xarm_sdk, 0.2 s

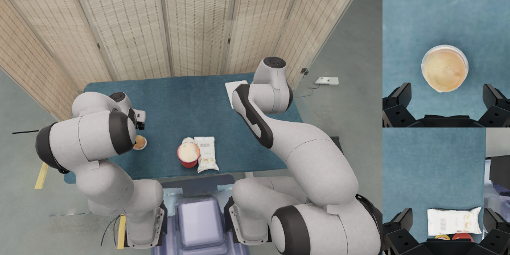R 332 -243 324, 1 1 -100, -100 0 -1, 85. L 384 322 102, -1 1 -100, -100 -3 1, 85. Camera -181 20 1123, 51 0 -86, -3 -100 -1
right.set_servo_cartesian([331.6, -242.7, 323.5, -179.2, 0.8, -89.9])
right.set_gripper_position(849)
left.set_servo_cartesian([384.5, 321.8, 101.9, 179.6, 0.6, -88.3])
left.set_gripper_position(849)

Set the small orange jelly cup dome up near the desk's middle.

left.set_servo_cartesian([386.5, 321.9, 93.1, 179.7, 0.3, -88.3])
